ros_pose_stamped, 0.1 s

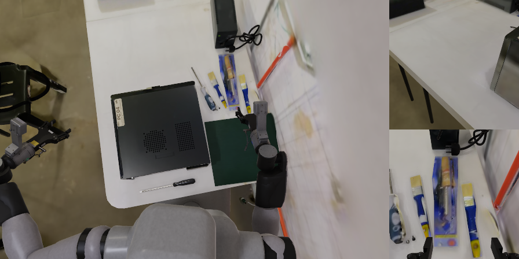R 467 -222 149, 80 12 -58, 14 -99 -2, 70. L 360 531 148, 70 -40 -59, -48 -88 2, 70. Camera 167 -18 1154, 20 1 -98, 5 -100 0
right_pose: {position: {x: 0.4673, y: -0.2216, z: 0.1492}, orientation: {x: -0.888, y: -0.058, z: -0.455, w: 0.040}}
right_gripper: {position: 0.0704}
left_pose: {position: {x: 0.3599, y: 0.5309, z: 0.1481}, orientation: {x: 0.864, y: -0.215, z: 0.438, w: 0.123}}
left_gripper: {position: 0.0704}

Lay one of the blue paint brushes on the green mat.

right_pose: {position: {x: 0.4712, y: -0.2228, z: 0.1440}, orientation: {x: -0.889, y: -0.061, z: -0.451, w: 0.042}}
